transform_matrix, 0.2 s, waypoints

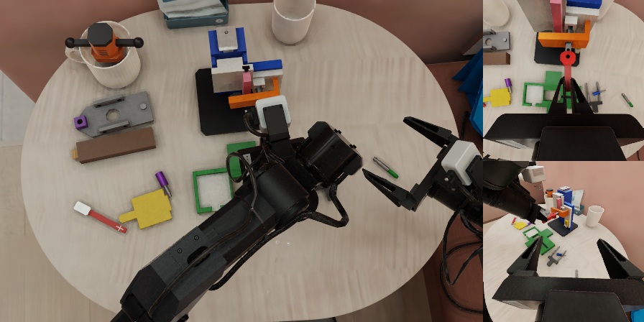R 361 -210 174, 66 73 -20, 74 -67 -1, 96. L 402 -32 119, 65 9 -75, 15 -99 1, 10. Camera 159 26 910, 26 -1 -97, -6 -100 0
right matrix: 0.142 0.740 0.657 0.361 0.143 -0.672 0.726 -0.210 0.979 -0.009 -0.202 0.174; gripper: 0.096
left matrix: 0.742 0.147 0.654 0.402 0.116 -0.989 0.091 -0.032 0.660 0.009 -0.751 0.119; gripper: 0.010

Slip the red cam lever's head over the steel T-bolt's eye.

right matrix: 0.142 0.740 0.658 0.361 0.143 -0.673 0.726 -0.210 0.979 -0.009 -0.201 0.174; gripper: 0.097
left matrix: 0.744 0.147 0.652 0.405 0.117 -0.989 0.089 -0.032 0.658 0.010 -0.753 0.118; gripper: 0.000
